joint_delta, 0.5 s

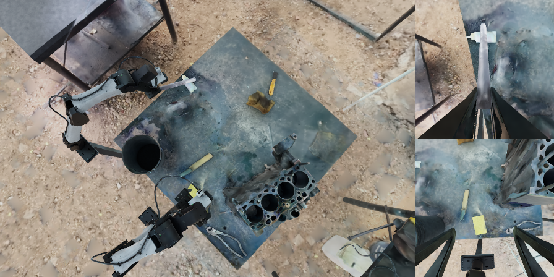R joints -13 77 98 -83 -5 -11, 278 -358 315, 48 -2 -88, -1 -100 1, 98. L joints -16 128 127 -64 -2 -5, 509 169 166, 40 -8 -91, -19 -98 0, 22. Camera 377 -316 1249, 11 11 -99, 70 -72 0

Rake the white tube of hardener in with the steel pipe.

L496491484512495498489
